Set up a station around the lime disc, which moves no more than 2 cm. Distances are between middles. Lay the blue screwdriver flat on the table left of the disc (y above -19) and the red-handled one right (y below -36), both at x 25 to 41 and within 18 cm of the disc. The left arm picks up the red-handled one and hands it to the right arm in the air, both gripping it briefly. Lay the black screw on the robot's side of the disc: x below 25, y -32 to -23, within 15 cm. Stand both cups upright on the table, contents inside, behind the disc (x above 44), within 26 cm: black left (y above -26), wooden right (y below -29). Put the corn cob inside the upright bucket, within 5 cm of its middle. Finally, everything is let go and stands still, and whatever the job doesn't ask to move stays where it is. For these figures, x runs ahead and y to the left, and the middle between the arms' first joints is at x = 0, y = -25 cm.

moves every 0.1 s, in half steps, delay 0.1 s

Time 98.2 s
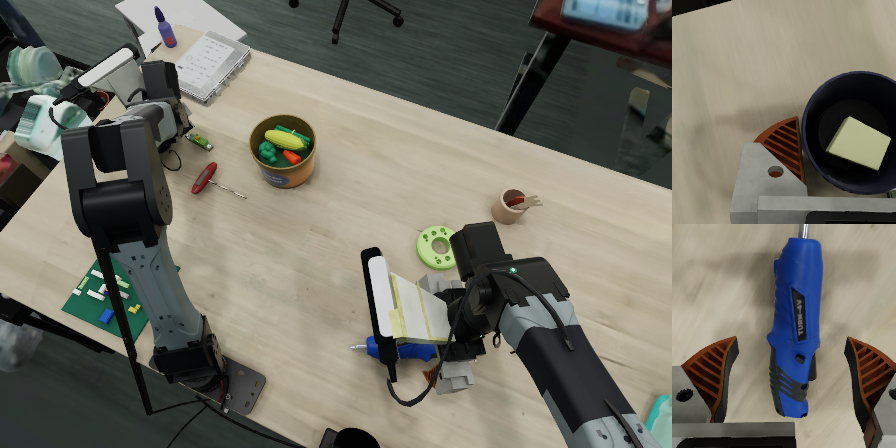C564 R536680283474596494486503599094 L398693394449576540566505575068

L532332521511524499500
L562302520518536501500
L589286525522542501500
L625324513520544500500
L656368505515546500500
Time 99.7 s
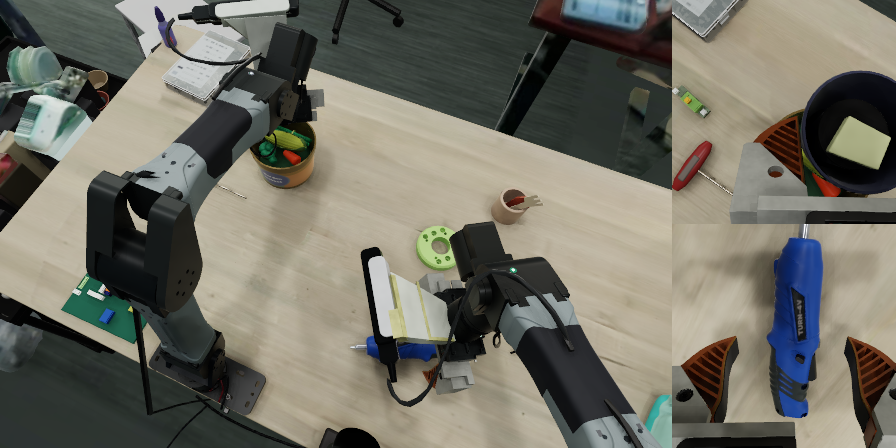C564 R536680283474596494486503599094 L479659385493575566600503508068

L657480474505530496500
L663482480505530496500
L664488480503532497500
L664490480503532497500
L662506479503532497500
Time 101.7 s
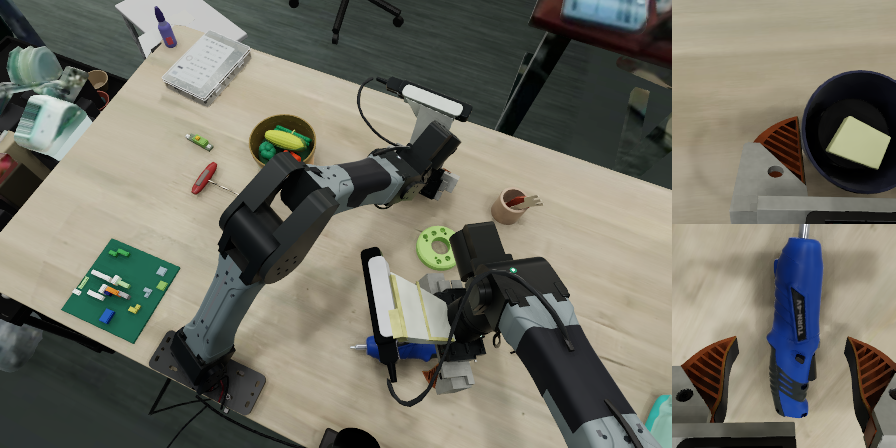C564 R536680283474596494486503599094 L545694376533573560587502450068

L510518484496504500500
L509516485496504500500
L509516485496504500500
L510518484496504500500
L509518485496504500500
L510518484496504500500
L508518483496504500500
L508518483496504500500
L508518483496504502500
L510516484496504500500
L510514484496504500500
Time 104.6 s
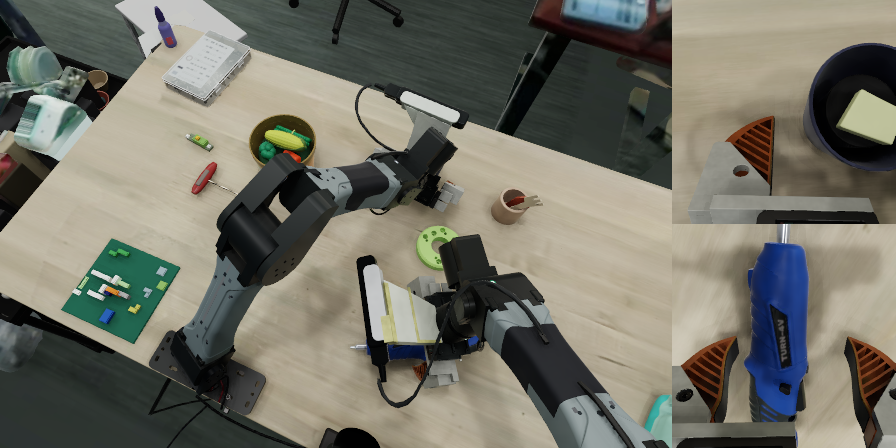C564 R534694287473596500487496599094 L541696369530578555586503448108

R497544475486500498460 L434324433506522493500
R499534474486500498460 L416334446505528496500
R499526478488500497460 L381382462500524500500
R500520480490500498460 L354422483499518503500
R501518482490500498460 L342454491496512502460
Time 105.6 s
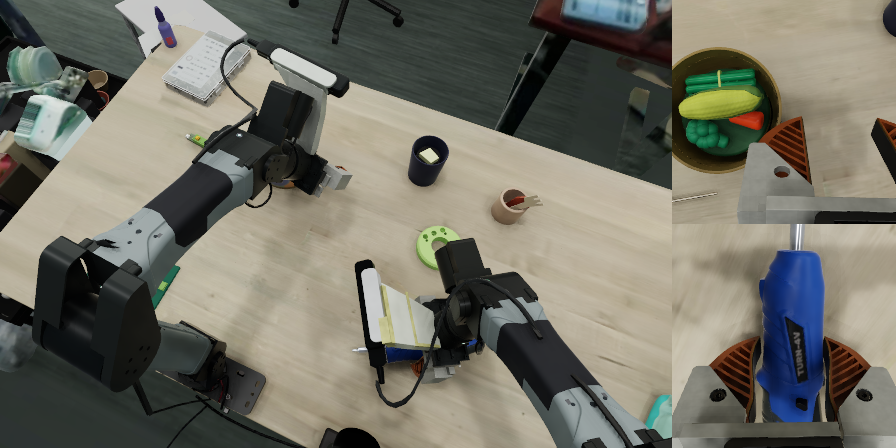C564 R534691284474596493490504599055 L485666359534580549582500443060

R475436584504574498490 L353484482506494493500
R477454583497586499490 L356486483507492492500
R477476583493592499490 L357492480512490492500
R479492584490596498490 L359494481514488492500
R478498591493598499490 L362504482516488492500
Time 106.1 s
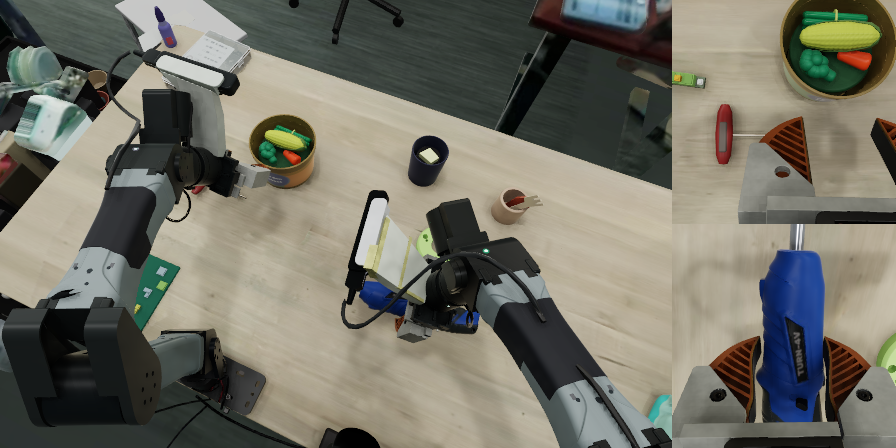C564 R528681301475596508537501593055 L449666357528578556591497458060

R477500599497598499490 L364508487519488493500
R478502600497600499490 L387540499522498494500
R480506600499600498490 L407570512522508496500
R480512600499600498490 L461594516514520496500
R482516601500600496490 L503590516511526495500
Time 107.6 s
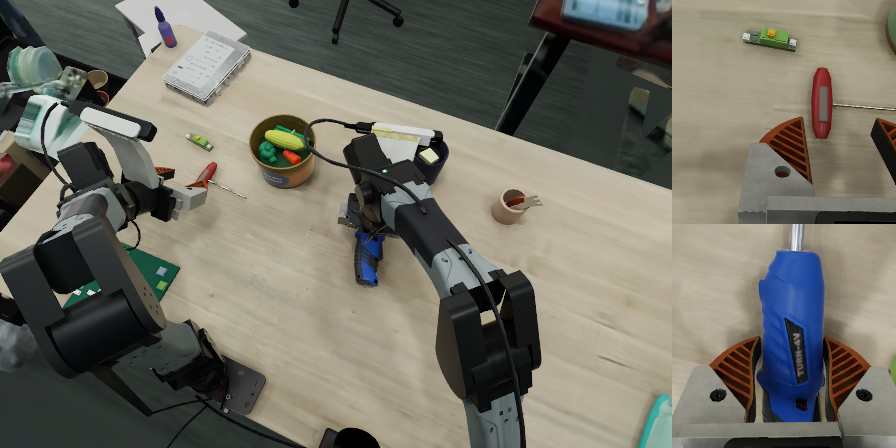C564 R516696341499597524599504488055 L424685361530569566591499459060

R510544507499504489490 L504492500
R508544503497504488490 L504492500
R510546502497502488490 L504492500
R510546498495502489490 L504492498
R512546497494502487490 L502492499
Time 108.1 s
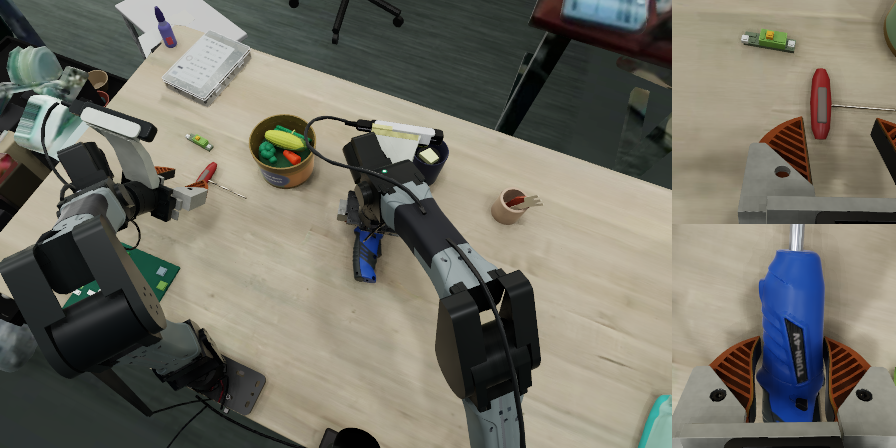C564 R516696342498597526599505487055 L425685361531568566591499458060

R512546497494502487490 L500494500
R512546497494502487490 L499494498
R510546498494502487490 L499494498
R510546498495502489490 L499496498
R512544497495502489490 L499496498
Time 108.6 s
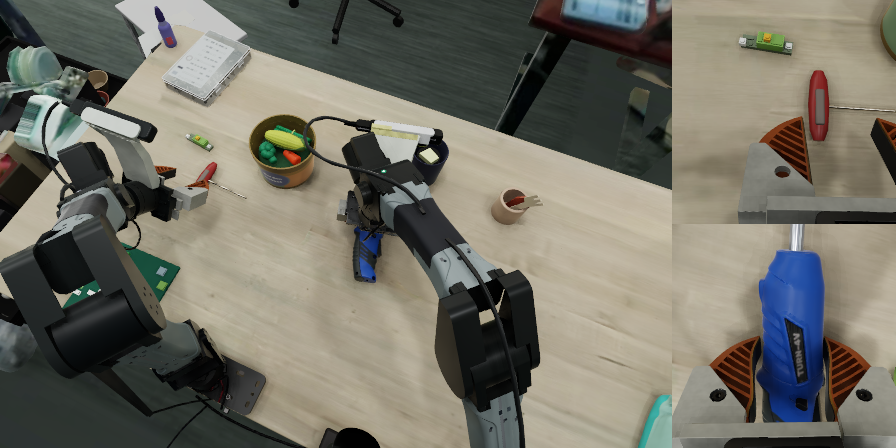C564 R516696342499597526599504487055 L425685361532568566591499458060

R511544495493502490490 L499496498
R511544495493502490490 L499496498
R511544495493504490490 L499496498
R511544495493502490490 L497496499
R511544495493502490490 L497496499
R511544495493502490490 L497496499
R511544495493502490490 L499496498
R511544495493502490490 L499496498
R511544495493502490490
R511544495493502490490
R511544495493502490490
R511544495493502490490 L500496500
R512544497493502490490 L500496500
R511544495493502490490
R511544495493502490490
R511544495493502490490
R511544495493502490490
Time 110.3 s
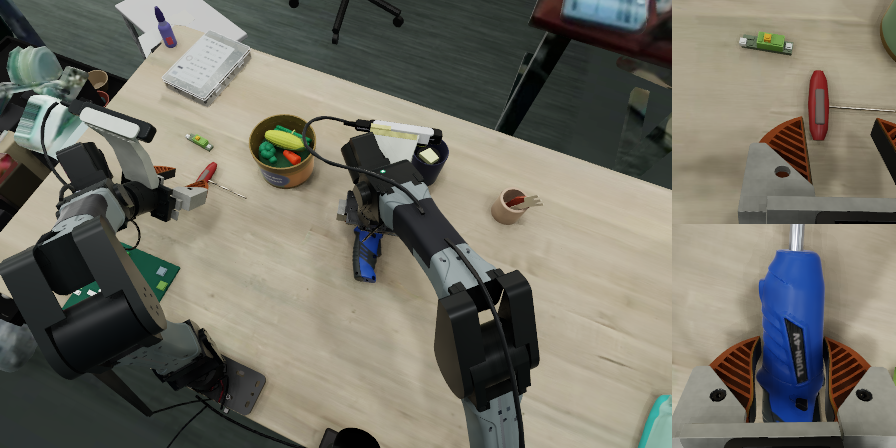C564 R516696342499597526599504487055 L425684361532567567591499458060

R511544495493502490490
R511544495493502490490
R511544495493502490490
R505522497497502495527
R500500500500500500527
R501500497500500500522
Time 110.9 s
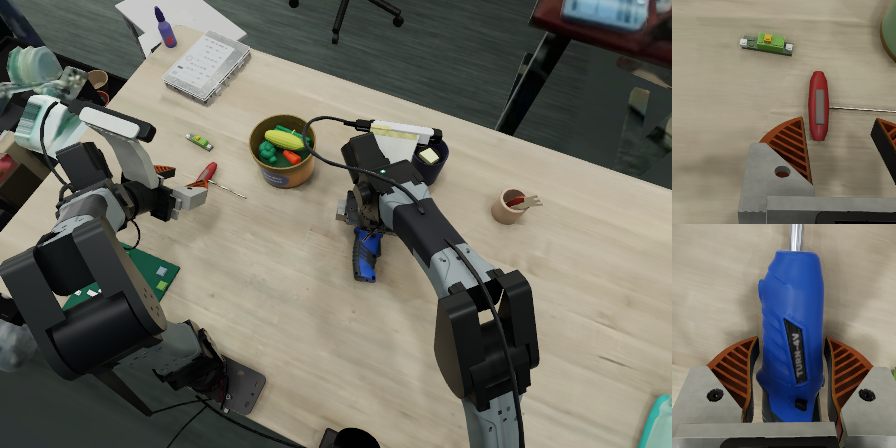C564 R516696342499597526599504487080 L425684361531567567591499458060

hold
R502466495
R501432493
R512386483498506501500
R520352482502512504500
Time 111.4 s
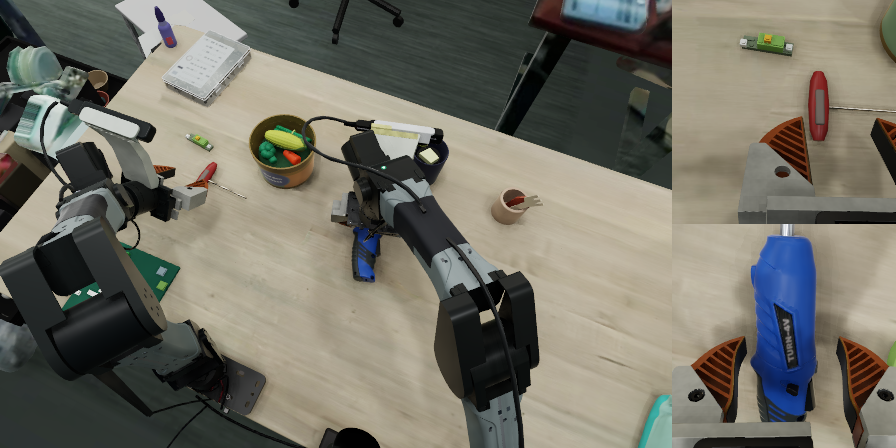C564 R517690339501598520599502487080 L425684361531567567591499458060

R558384454503524505500
R589420430504534509500
R622456402499544507500
R633484393492550506500
R626502387489552505466
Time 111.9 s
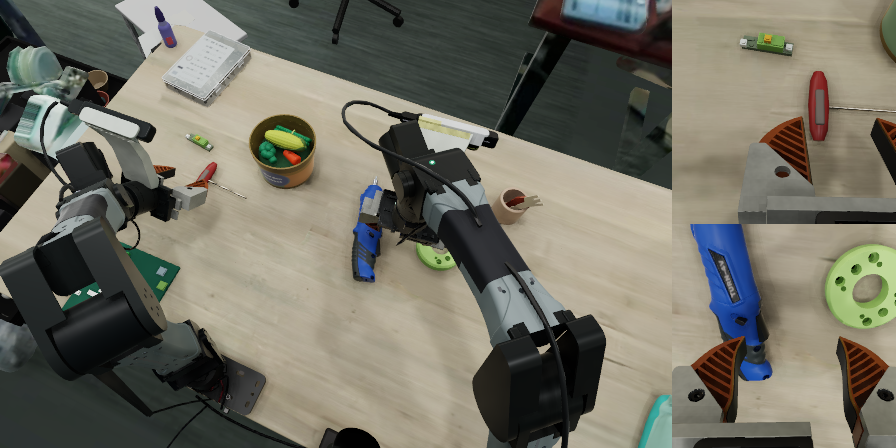C564 R534677324502599516594504467080 L425684361531567567591499458060

R620506388489554505466
R617504387492558506483
R618502389492562506500
R618506389492566506500
R617512387492570506500
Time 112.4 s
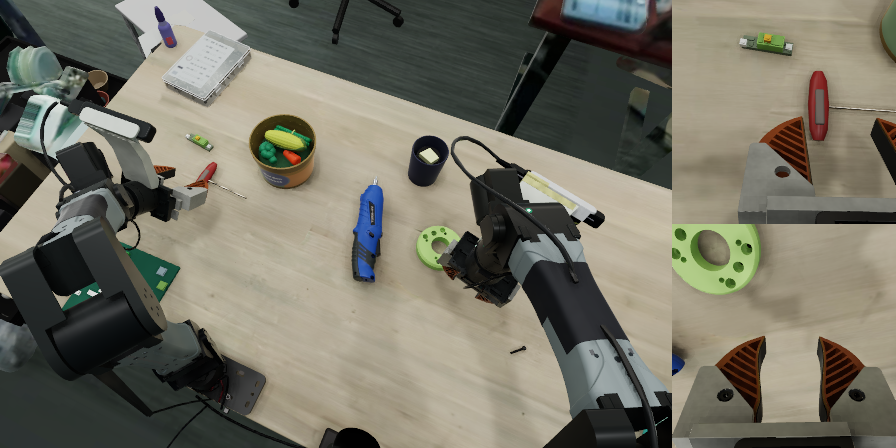C564 R560679301502600507574503433046 L425684361531567567591499458060

R611528387490574507500
R605542388490576507500
R573560418492560506500
R543572445494542505500
R513550470495520504500
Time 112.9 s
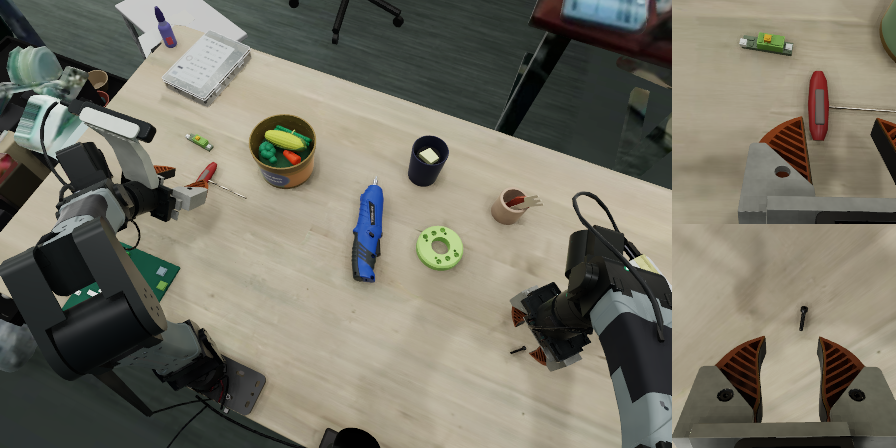C564 R580688284500600501536501407046 L425684361531567567591499458060

R499526478495510503500
R497514484495506503500
R498512486496504502500
R500512485496504500500
R500512485494504501500
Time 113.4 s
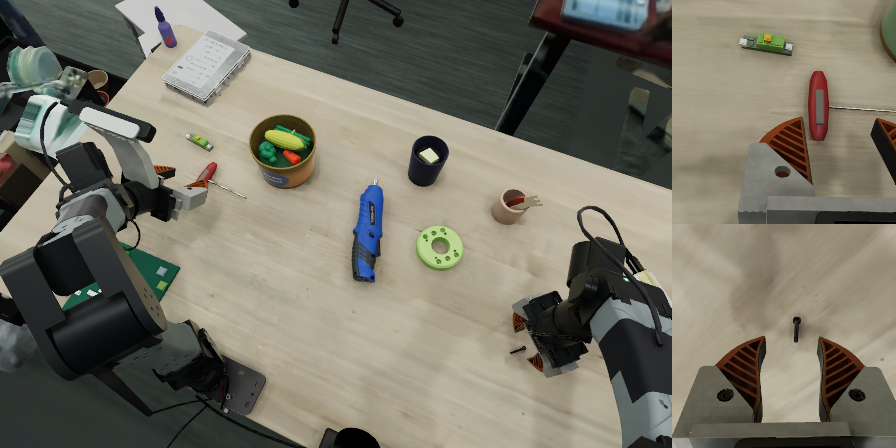C564 R580690283499600501534501406046 L425684361531567567591499458060

R500510485496504500500
R500510487
R499516483
R496520482
R493524479494502501500
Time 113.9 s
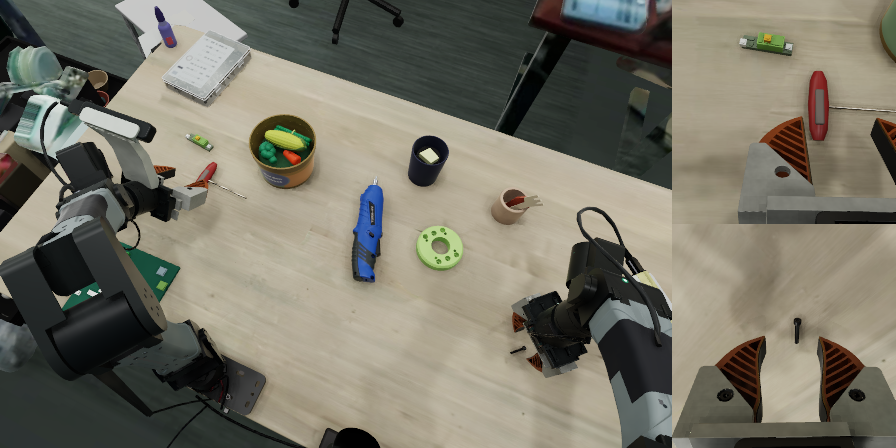C564 R580691283499600501533502406046 L425684361532567567591499458060

R493518481494502501500
R496520482
R498522486
R497526484
R497528484494502501500
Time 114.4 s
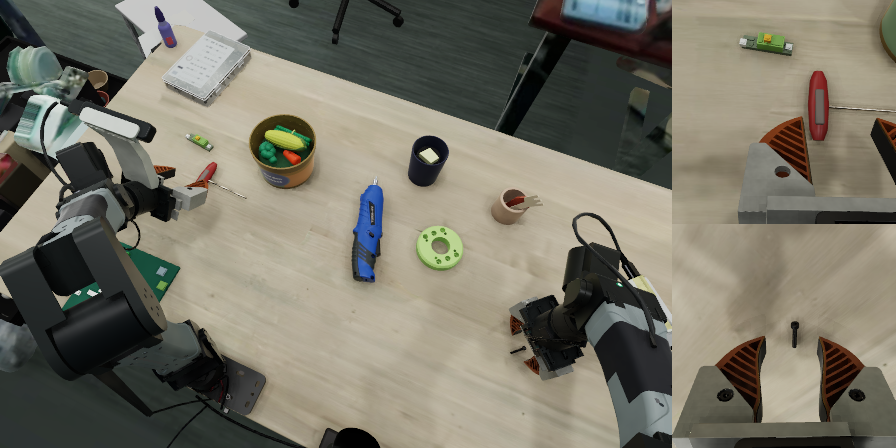C564 R580693282499600502533502406046 L425684361532567567591499458060

R496532482494502501500
R496532482492502502500
R497534479492502502500
R496528482492502502500
R495528480492502502500
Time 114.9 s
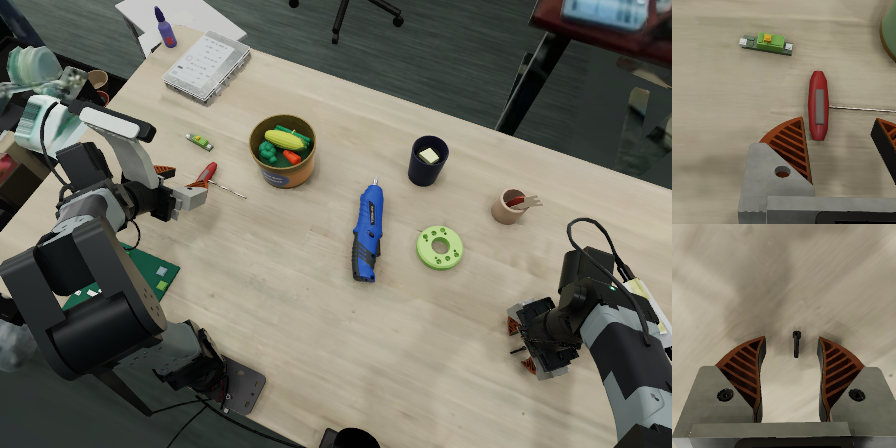C564 R580697282499600502533502406046 L425684361532567567591499458060

R498530481492502502500
R498532481492502502500
R495534480492502502500
R500500500500500500500
hold
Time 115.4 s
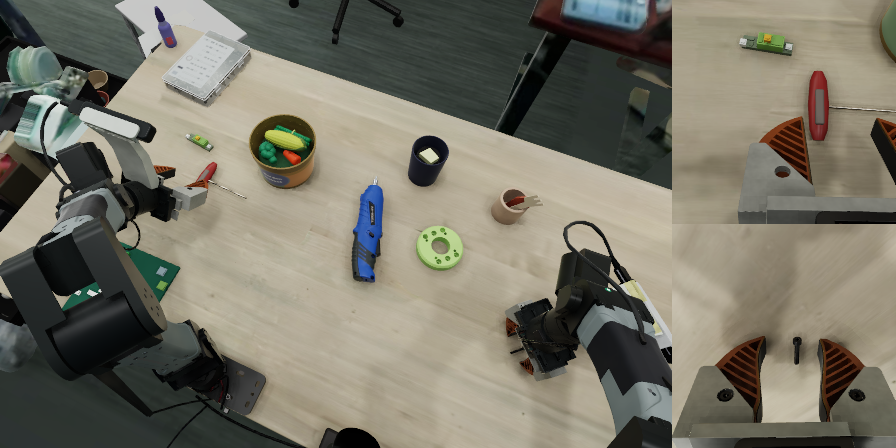C564 R580698283499600502533502405046 L425684361532567567591499458060

R500500500
hold
R500500500500500500460
R500500500500500500460
R502498499500500500478
R502500499
hold
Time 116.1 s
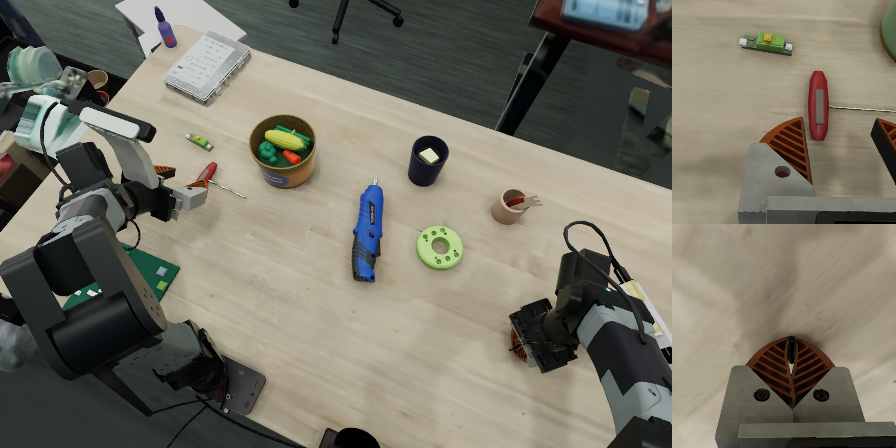C564 R580698283499600503533503405003 L425684361532567567591499458060

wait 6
R488470503 L500526509500502500500
R475442507 L498552519500506500500
R464436519503472497498 L505576524499506498500
R461442529509446496498 L515590519494508496500
R458456524507426497498 L519574513494506496500
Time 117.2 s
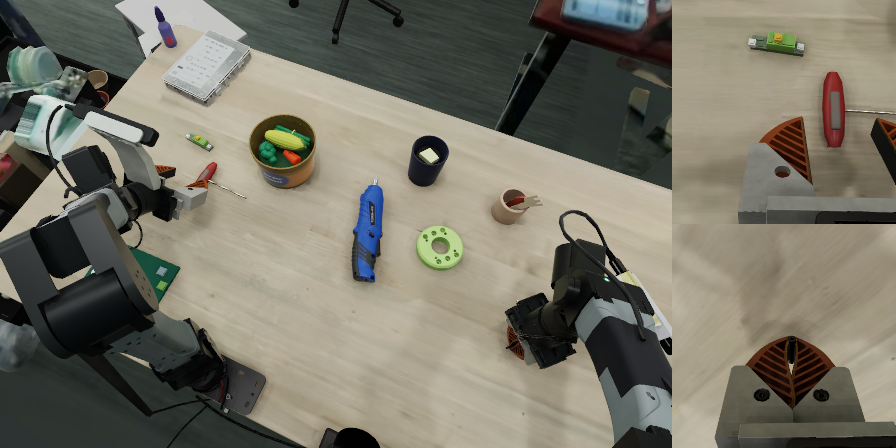C564 R575692284498600501542502409003 L423692364531566568590501457060

R457468517505414496498 L518556511497506497500
R456474518505408496498 L511546506
R456476518505404496498 L510548502
R456478518503404497498 L511538499
R456480518503402497498 L511528499
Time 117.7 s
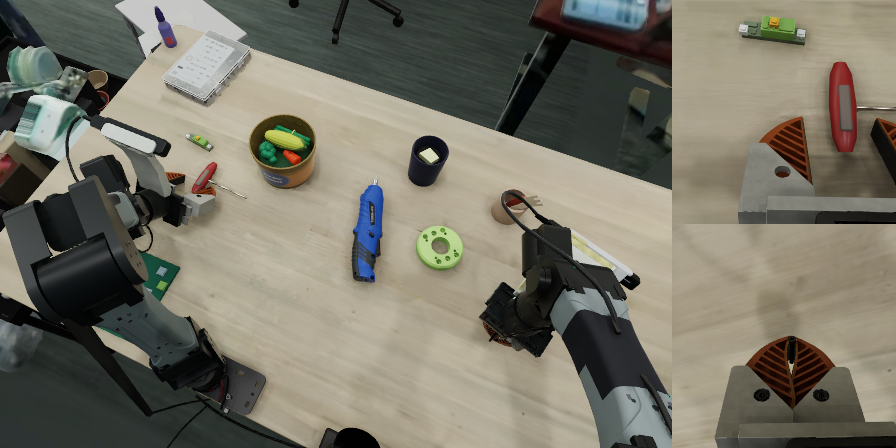C564 R565689287498600501583502444003 L425699366532566568590501456060

R456486518503402497498 L509524496495502498500
R457492516501402497498 L509524496493502499500
R456496514498402496498 L509524496493502499500
R456500514498402496498 L509524496495502498500
R456504514497402497498 L509524496495502498500
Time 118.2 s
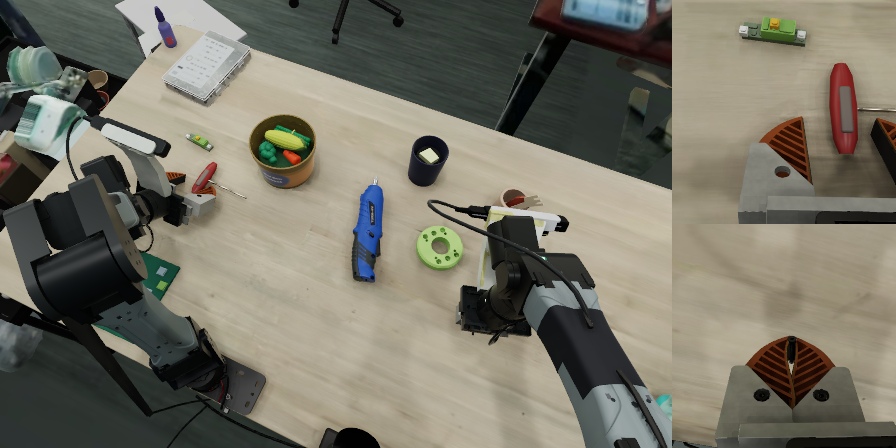C564 R556687290497600501600503500003 L425699366533566568590501456060

R455506512497402497498 L509524496493502499500
R454508515498402496498 L509524496493502499500
R453508513498402496498 L509524496493502499500
R454510515498402496498 L509524496493502499500
R456512518498402496498 L509524496493502499500
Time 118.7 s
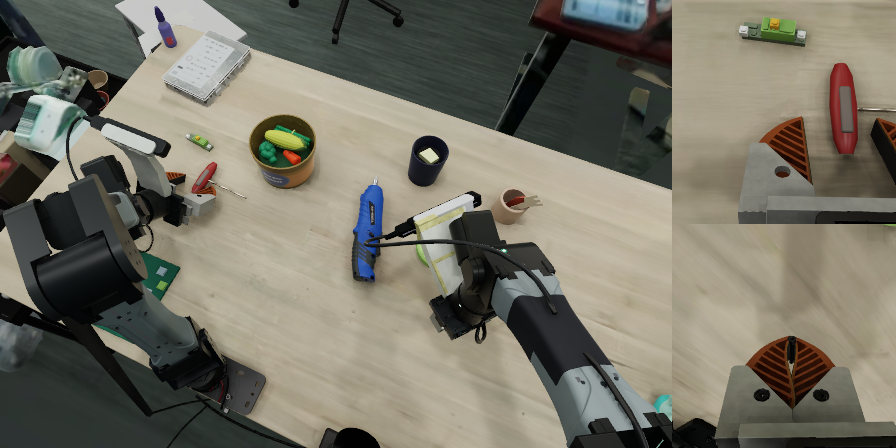C564 R548689292498600498583503556003 L425699366533566568590501456060

R456518518499402498498 L509524496493502499500
R456522520499402498498 L509524496495502498500
R457532517499426498498 L507524497495502498500
R457540516500448500498 L506524495493502499500
R467538509500472500498 L505524496494500501500
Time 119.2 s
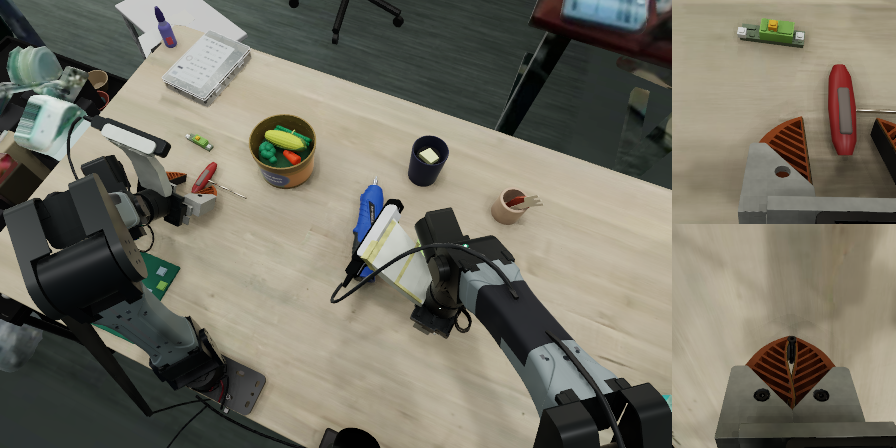C564 R540694296500600499546501589003 L425699366533565568590501456060

R478536499497484499498 L505524496494500501500
R487536491495490498498 L505524496494500501500
R491542484492494497498 L504524494494500501500
R495536480490494498498 L504524494494500501500
R496528478490496498498 L504524494494500501500
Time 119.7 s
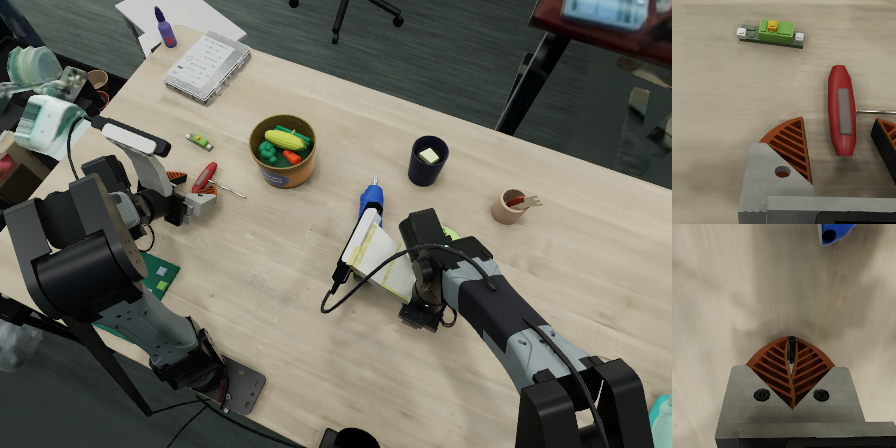C564 R537699299500600501541499591003 L425699367533565568590501456060

R497520479493496499498 L504524494494500501500
R497520479493496499498 L504524494494500501500
R497520479493496499498 L503524492492500502500
R497520479493496499498 L502522490492500502500
R497520479493496499498 L502522490492500502500
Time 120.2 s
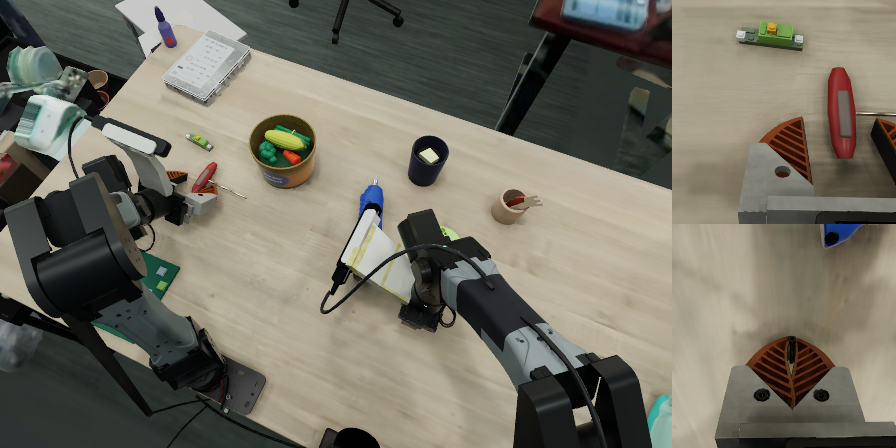C564 R537699299500600501541499591003 L425699367534564569589501455060

R497520479491496500498 L502522490492500502500
R497520479491496500498 L502522490492500502500
R497520479491496500498 L500522491492500502500
R499510489496498500522 L502522490492500502460
R503498501499500498522 L502522490492500502460
R501496502499500498514 L501520493492500502462
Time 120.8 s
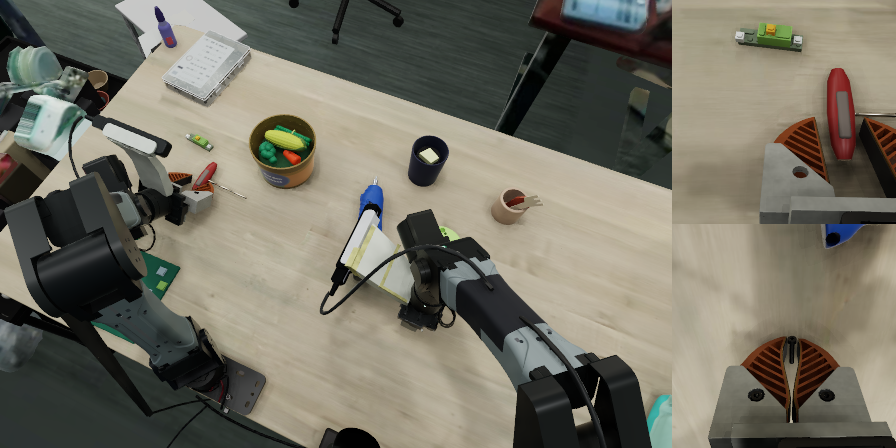C564 R537699299500600501541499591023 L426699367534564569589501455022

L497516495492498502478
R500462500 L497512497492498502479
R500428500 L497508497492498502479
R499384507514498526500 L497476499492498502479
R500354515531498554500 L499444498493498503490
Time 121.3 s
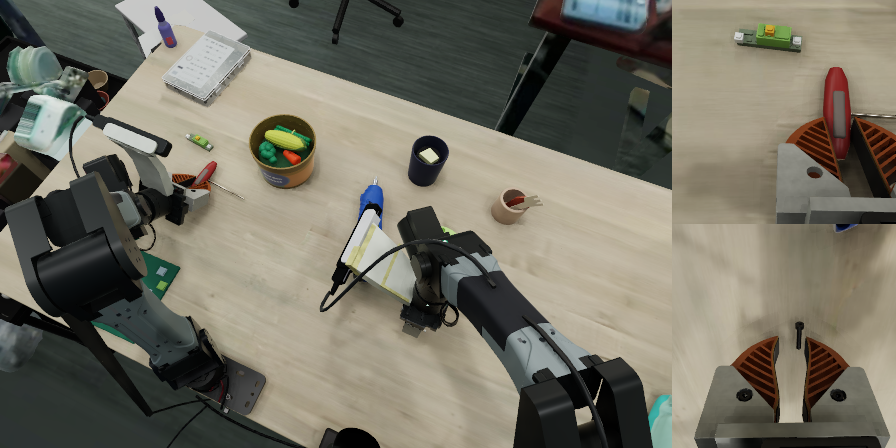C564 R537693297501600498541502591023 L426699367535565567589499455022

R508330503540498576500 L508396494498516505490
R508326490541492585500 L510350502508532507490
R494332478539486590533 L523314512527550512490
R485332481542480591533 L543302511539560513490
R452374505543480579515 L577330485539566508490
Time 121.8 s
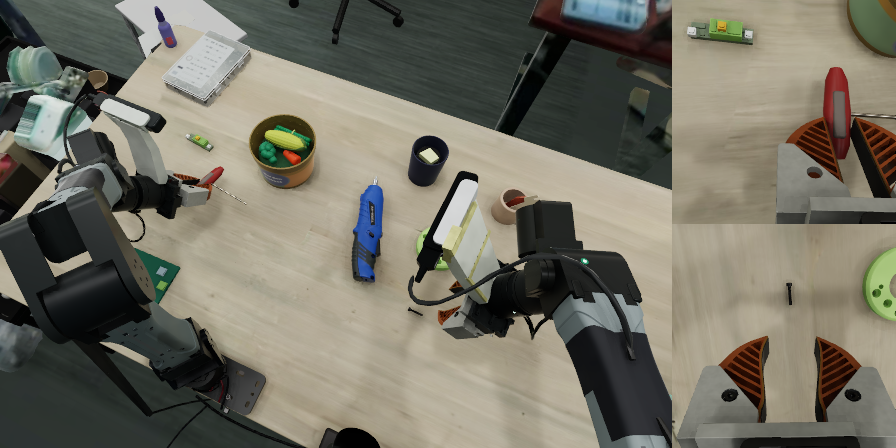C564 R546665294456588517547506588056 L433682357548573548580486442022

R425416523543482566500 L599360470538568507490
R428450515532484545500 L620396454537568503490
R450470492512490530500 L625418447536566501490
R467474486507492519500 L629436441533564500490
R475476489506494513500 L632454428525564497490
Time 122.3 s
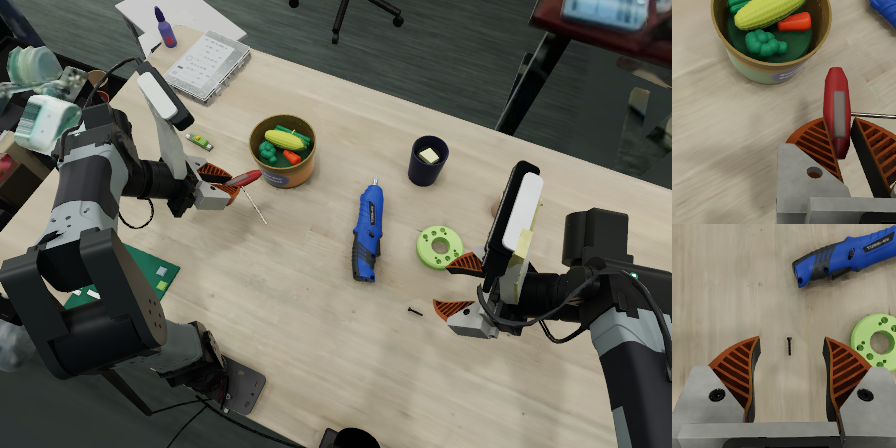C564 R540657298435571528542502591056 L457667346564571530548494413022

R480480489507494510500 L636468418517562494490
R482482490506494508500 L633472417515560493490
R482482490506494508500 L634472414513556490490
R482482490506496508500 L632470413510554489490
R482482490505496506500 L632472413508552488490
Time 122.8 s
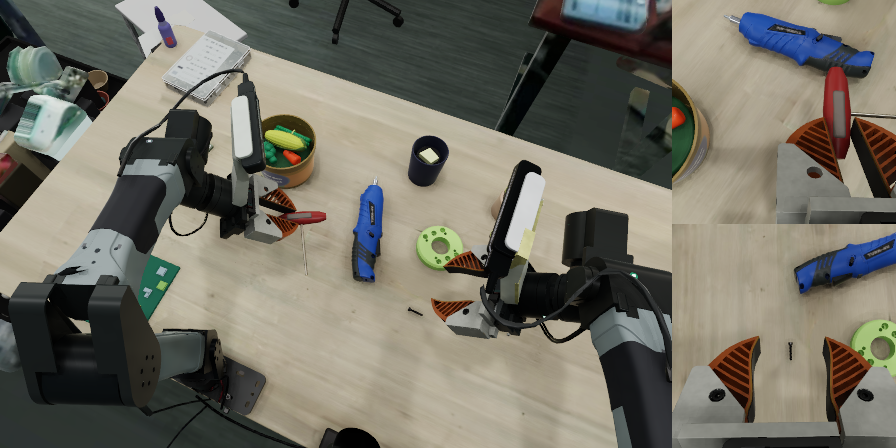C564 R539656298434570528541502591056 L485667327571570501505497400022

R482482490503496507500 L632470418506550489490
R484482490503496507500 L630472414501548488490
R484482490503496507500 L628474415498548492490
R484482490505496506500 L608476433497538493490
R485482491505496506500 L594470455498530492490
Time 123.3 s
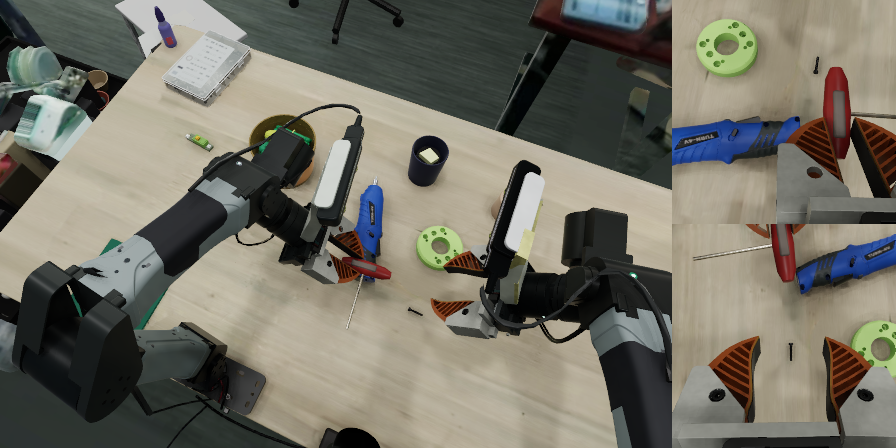C564 R539656298434570528541502591056 L511668306566570472465496406022

R484482490503496507500 L561462485504516489490
R484482490503496507500 L537460505506506489490
R485482491505496506500 L521460512506500489490
R485482491505496506500 L518460516506498489490
R484482490503496507500 L518460516508500488490
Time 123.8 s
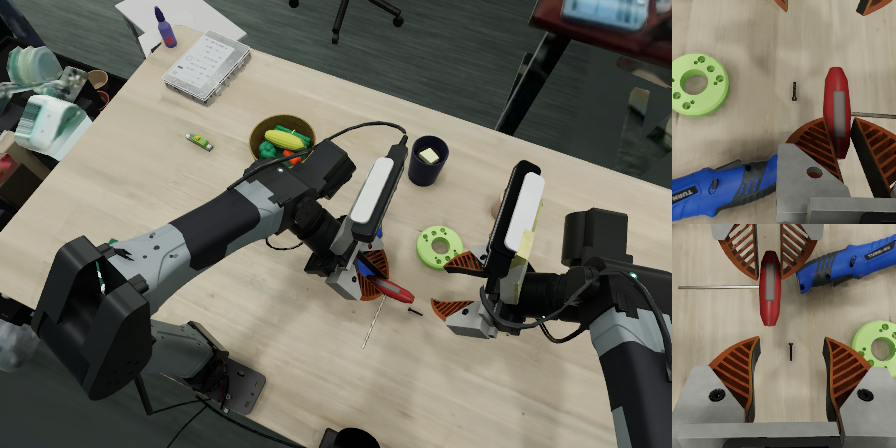C564 R539656298434570528541502591056 L516668303564570467459494409022

R484482490505496506500 L518460516508500488490
R484482490505496506500 L518460516508500488490
R484482490503496507500 L518460516508500488490
R484482490503496507500 L519460513508500488490
R485482491505496506500 L519460513508500488490
R485482491505496506500 L518460516508500488490
R484482490503496507500 L518460516507500486490
R484482490505496506500 L518460516507500486490
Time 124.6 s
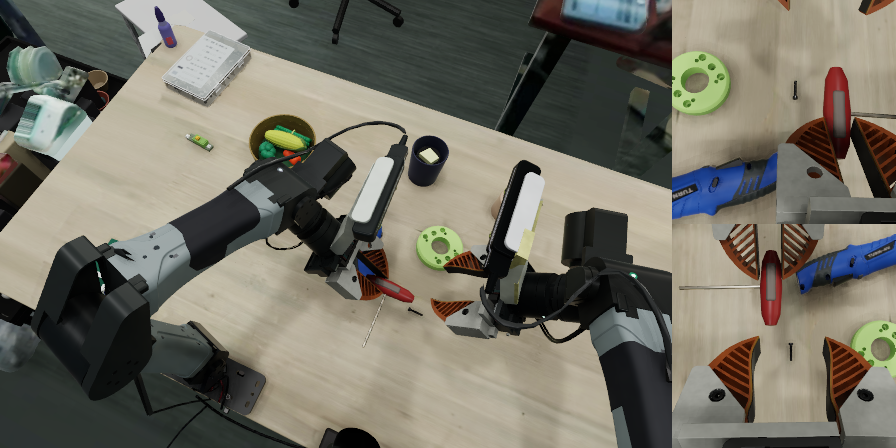C564 R539656298434570528541502591056 L516668303564570468459495409022

R484482490505496506500 L519460513507500486490
R484484490503496507500 L518460511508502488490
R484482490503496507500 L518460511506502489490
R484482490505496506500 L517460512506500489490
R484484490505496506500 L517462512506500489490
R484484490503496507500 L516462510506500489490
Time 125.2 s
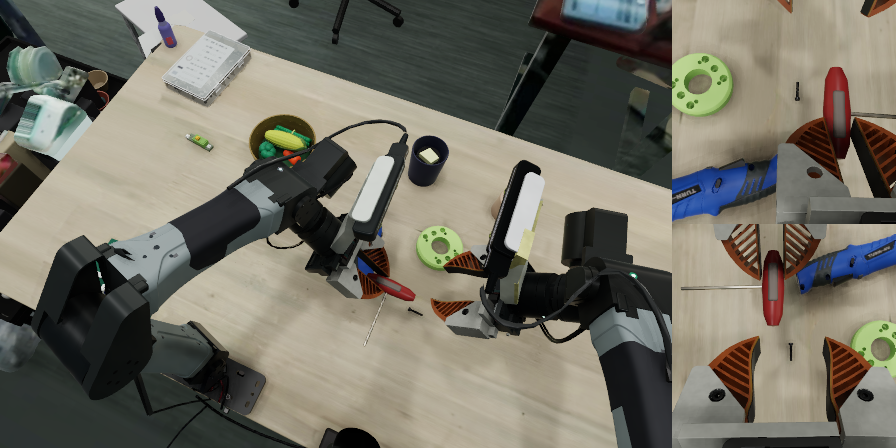C564 R539656298434570528541502591056 L517668304564570468460495409022

R484482490503496507500 L516462510506500489490
R485482491505496506500 L515462513506500489490
R485482491505496506500 L515462513506500489490
R484482490503496507500 L516462510506500489490
R484482490503496507500 L516462510506502489490
R485482491505496506500 L516462510506500489490
R470496496505494506500 L517462512506500489490
R454510501503494507500 L514462511506500489490
R442524503502494508500 L514462511506500489490
R439532502497496508500 L516462510506500489490
R450528497493500508500 L516462510506502489490
R462522493492502506500 L516462510506502489490
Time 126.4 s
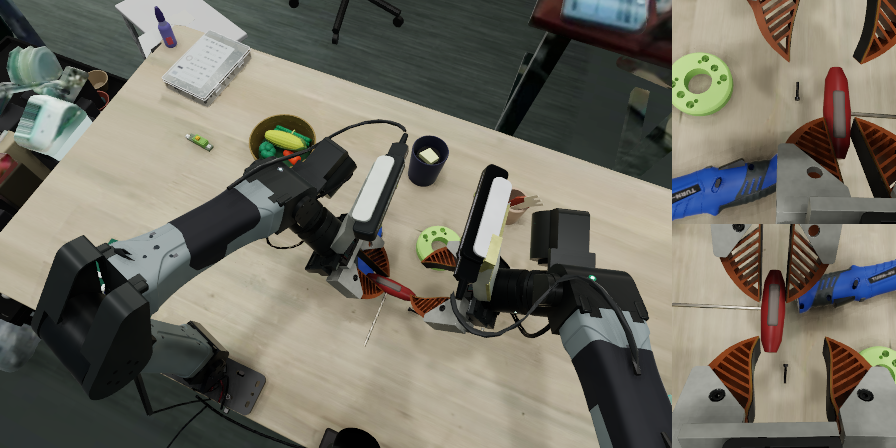C564 R530662301432568528535497594056 L517668304564570468460495409022

R475522494492504506500 L515462513506500489490
R481522493492504506500 L517462512506500489490
R487516491492502506500 L516462510506502489490
R489508490494502505500 L516462510506502489490
R490504492495500504500 L517462512506502489490
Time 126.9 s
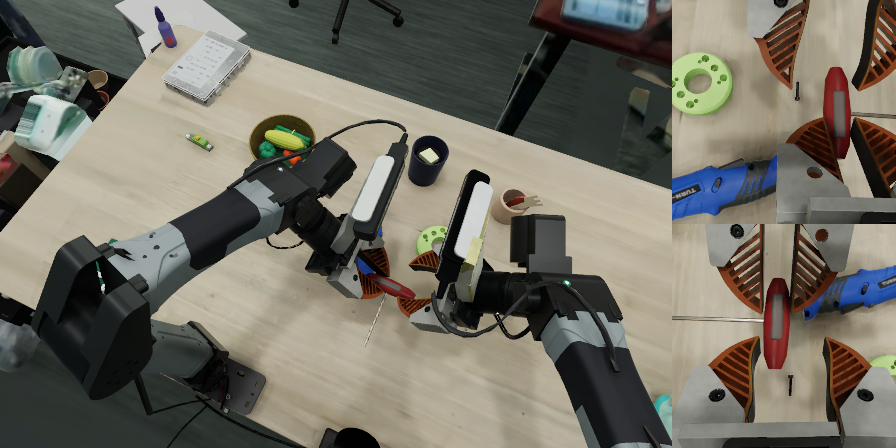C564 R528665302432568528537499593056 L517668304564570468460495409022

R489504490495500504500 L516462510506502489490
R491502491495500504500 L516462510506502489490
R491502491495500504500 L514462511506502489490
R491502491495500504500 L514462511506502489490
R491502491495500504500 L516462510506502489490
R491502491495500504500 L516462510506502489490
R491502491495498504500 L516462510506502489490
R491500491495498504500 L516462510506502489490
R491500491 L516462510506502489490
R491500491 L516462510506502489490
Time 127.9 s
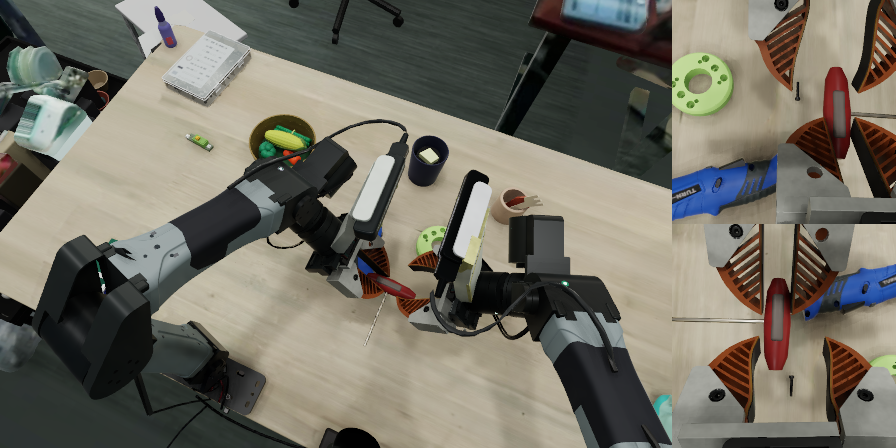C564 R528666302433568528538499593056 L517667304564570468460496409022

R491500491 L511470506504502489490
R491500491 L506480499503502492490
R491500491 L504486498501502493490
R492500493 L504488498502502495490
R493500494 L504488498502502495490
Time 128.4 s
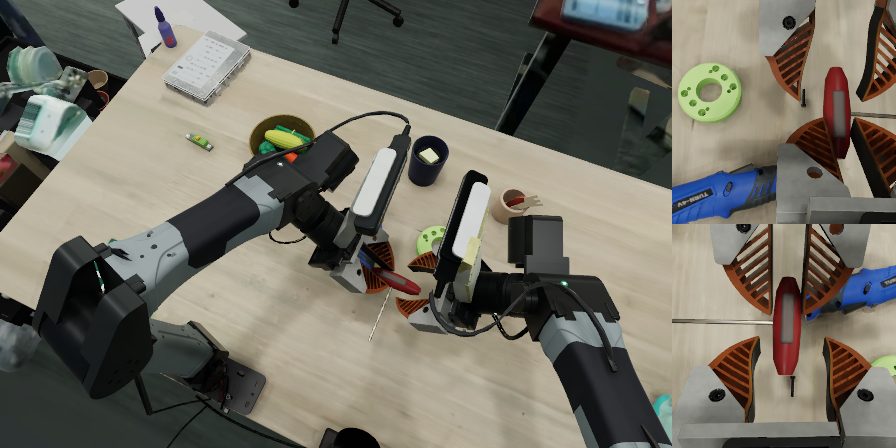C564 R527666301432568527537500593056 L518665305566568469459498409022

R496500495 L504488498
R496500495 L504488498
R496500495 L504488498
R497500497 L502488499
R497500497 L502488499
R497500497 L502488499
R497500497 L502488499
R497500497499500503460 L502488499
R497500497499500503460 L502488499
R498500496499500503465 L502490499
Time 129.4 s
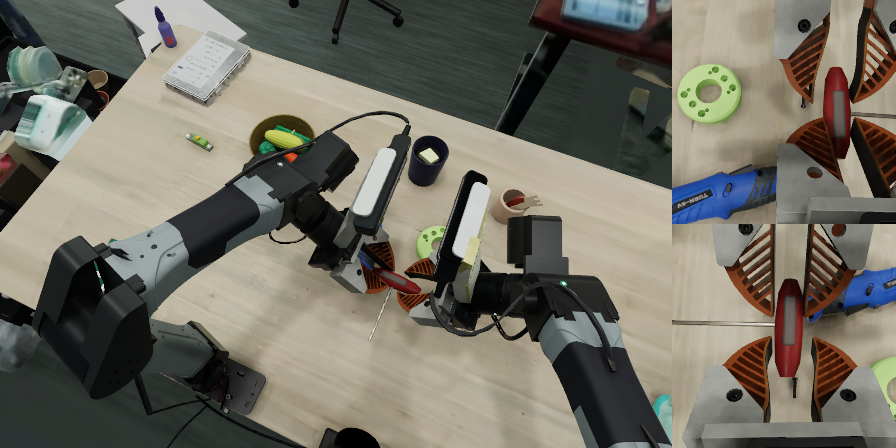C564 R527666301431568526537501593022 L518665305566569469459498409022

R500500500500500500478 L503490497
R500500500500500500479 L503490497
R500500500500500500479 L503490497
R501500502 L503490497
L502490499
R502500504 L502490499
R503500505 L503490497
R503500505 L503490497
R503500505 L503490497
R503500505 L502490499
R503500505 L502490499
R503500505 L502490499
R503498505 L504490498
R503498505 L504490498502502495525
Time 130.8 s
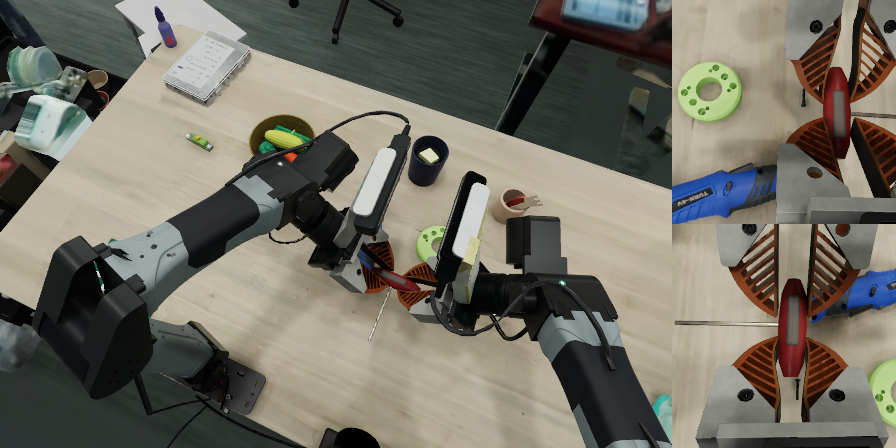C564 R526666301431568526536502593022 L518665305566569469460498408022

R503498505 L504488498501502493525
R503496503 L504488498502502495519
R504490505
R503488505 L500502504
R503488505 L500504504
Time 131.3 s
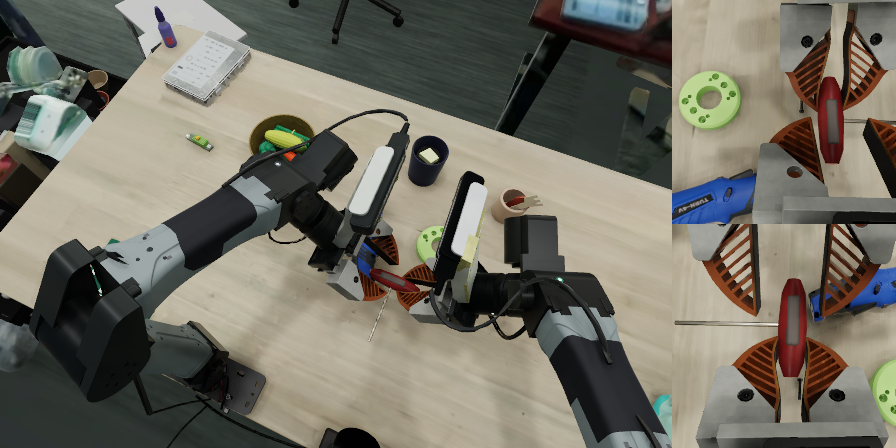C564 R526667301431568524536504593022 L519663304568566468458499409045

R503488505 L500504504
R503488505 L500504504
R530478508505518497490 L478484514
R557470509505534496490 L458464524
R599486510503556492490 L436430538
R627508508503572492490 L424406546507502497500
R642540503497582495490 L435408545512504492500
R645558499494586496490 L450428540512508492500
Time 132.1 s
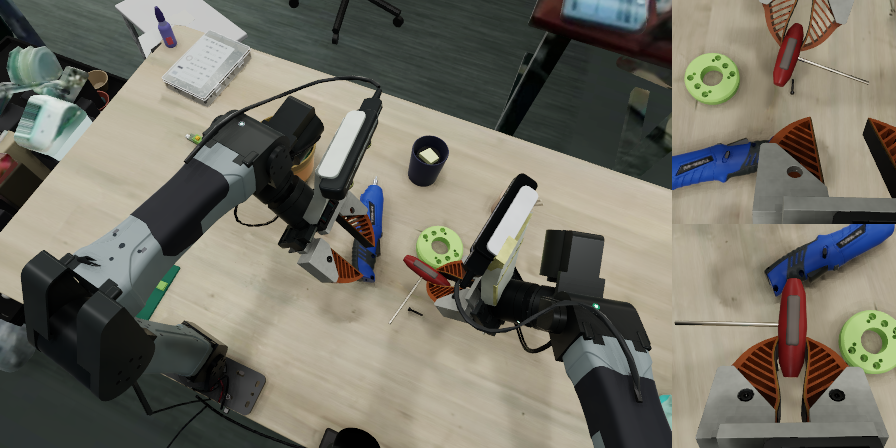C564 R545668304445569548565499576022 L506647309568567470462497408045

R644570498493588499490 L472470526507508497500
R644574498496588500490 L487498519504506498500
R636586495497586503490 L494514511
R628596492501582506490 L494516507
R599600485497566508490 L496514506494500505500
